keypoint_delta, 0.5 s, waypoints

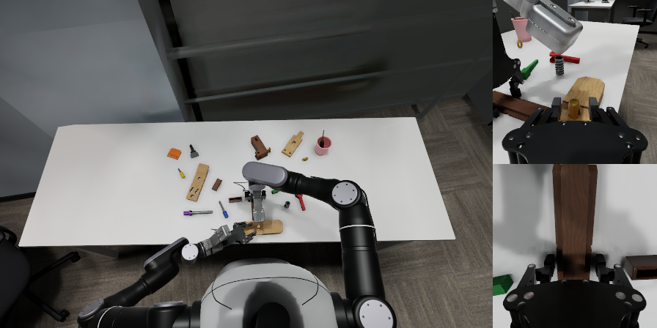R 13 1145 378, -1 100 1, -100 -1 -7, 46. L -4 1093 234, 88 25 41, 42 0 -91, 31. Camera 1159, -2 90 43, 100 2 0

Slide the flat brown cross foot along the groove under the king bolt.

R500500497455500496547501502 L498497499502502495498502503
